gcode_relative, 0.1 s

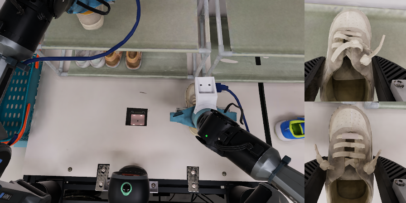R 244 -155 239, 40 -5 -92, 2 -100 7, 64. L 475 146 414, 63 1 -77, 5 -100 3, 64. Camera 88 -18 846, 29 0 -96, 3 -100 0

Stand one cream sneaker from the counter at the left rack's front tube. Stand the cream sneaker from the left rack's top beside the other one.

T1 G91 G1 X8.1 Y9.2 Z-1.5 A1.0 B-1.5 C-0.4 S23.8
T2 G91 G1 X0.0 Y0.0 Z0.0 A0.0 B0.0 C0.0 S23.9
